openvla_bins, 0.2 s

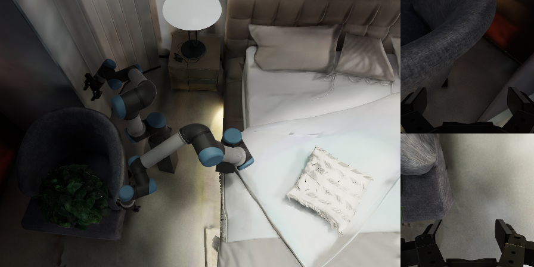R -415 441 1615, -16 51 84, 96 30 0, 55. L -748 -260 1849, -65 60 46, -60 -78 17, 85. Camera 2303, 0 -46 -89

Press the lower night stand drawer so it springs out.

128 128 128 128 128 128 165 155 110 163 141 124 143 255
